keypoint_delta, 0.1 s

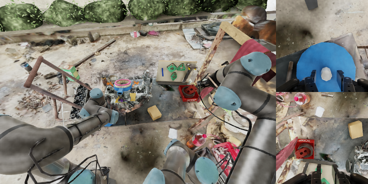R 352 506 449, -4 88 48, -99 1 -10, 25. L -271 880 463, 0 100 0, -97 0 26, 44. Camera 924, -1 77 63, 100 2 0

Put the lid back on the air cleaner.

R500500500496500500505500501 L500502500505500499496500501
